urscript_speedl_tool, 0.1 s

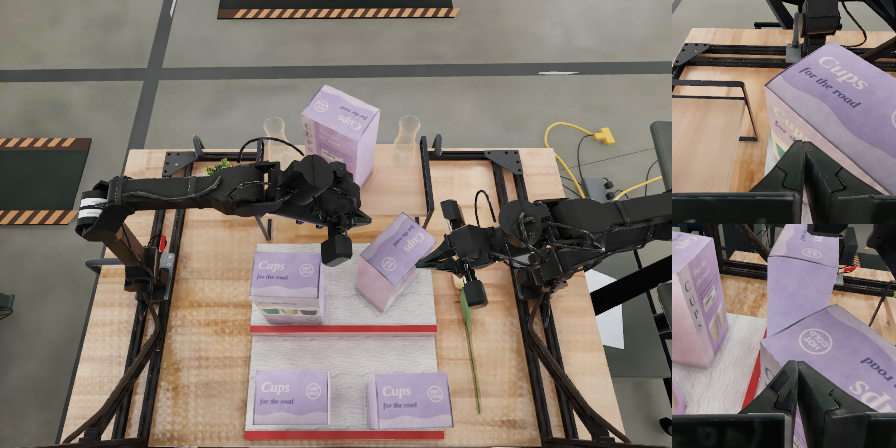R 150 728 252, -89 44 -12, -16 -6 99, 0. L 50 729 339, 81 58 5, 5 1 -100, 0. Camera 1023, -1 91 42, 100 1 0

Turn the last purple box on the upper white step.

speedl(in_tool([-0.012, 0.003, -0.011, 0.04, -0.03, -0.02]), a=5) # right
rq_move(255) # right
speedl(in_tool([-0.002, 0.000, 0.014, 0.06, 0.00, -0.04]), a=5) # left
rq_move(255) # left
